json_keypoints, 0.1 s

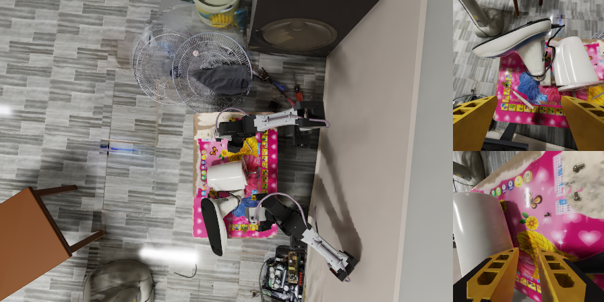R 336 -127 75, 26 44 -86, -9 -88 -47, 25. L 231 147 201, 59 8 -80, 10 -99 -2, 94. Camera 357 -47 1529, 0 -4 -100, -100 -4 0
{"right": {"points": [304.5, -179.2, 178.4, 338.1, -106.9, 85.9, 333.9, -146.4, 64.6]}, "left": {"points": [159.7, 137.6, 297.2, 236.6, 90.6, 199.8, 224.8, 203.5, 202.1]}}

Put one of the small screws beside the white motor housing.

{"right": {"points": [320.8, -172.9, 178.8, 357.6, -111.1, 80.0, 347.8, -152.3, 61.4]}, "left": {"points": [176.6, 157.6, 327.8, 249.2, 106.2, 229.3, 243.5, 219.7, 231.4]}}
